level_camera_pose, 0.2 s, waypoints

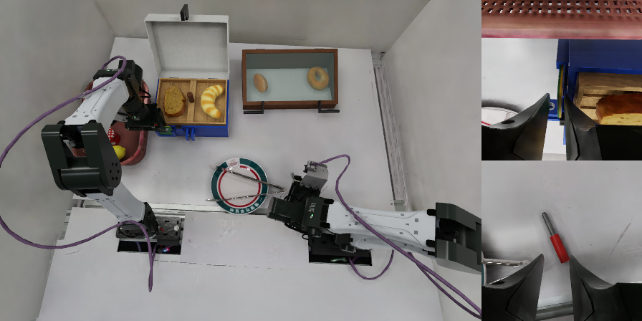R 203 775 160, 17 64 75, 97 1 -23, 30. L -259 746 359, 1 100 -3, 0 3 100, 14. Camera 839, 1 95 31, 100 -2 0
R551694290517564575597501477030 L435686340501600497500503600014

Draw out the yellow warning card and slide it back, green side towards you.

R551694290518564574597501476030 L435670340493600503510498600014
